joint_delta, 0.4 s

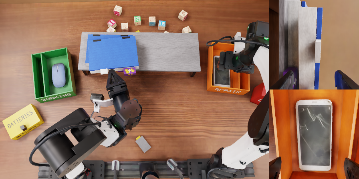R joints -14 105 76 -50 -4 -6, 373 -332 92, 20 3 -98, -14 -99 -6, 77. L joints -50 102 22 69 -68 -101, 323 112 147, 95 32 -7, 6 3 100, 53. Camera 24 27 902, 31 1 -95, -2 -100 -2

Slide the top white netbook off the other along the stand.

R500500500500500500499 L493525527483486488501
